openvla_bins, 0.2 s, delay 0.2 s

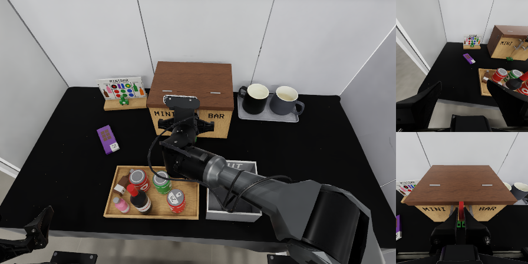R -26 -52 586, 5 -46 89, 100 5 -4, 10. L -365 174 415, -6 -39 92, 100 -8 3, 99. Camera 638, 0 -57 -82

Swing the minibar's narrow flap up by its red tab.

128 114 115 128 128 128 11 128 128 128 128 128 128 255
